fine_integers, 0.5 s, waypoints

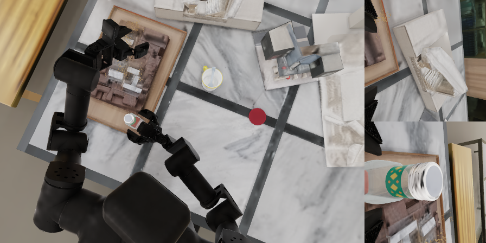R 263 254 107, 13 86 -49, 99 -15 0, 82. L 596 320 263, 80 -26 -54, -29 -96 3, 82. Camera 239 -10 1115, 11 5 -99, 37 -93 0
26345,25395,10712,-17169,-14765,-10008,8240,59591,32031,26254,25997,-3698,14041,8240

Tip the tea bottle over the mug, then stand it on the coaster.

26379,25319,10571,-17162,-14811,-9921,1652,59591,32031,26254,25997,-3698,14041,8240
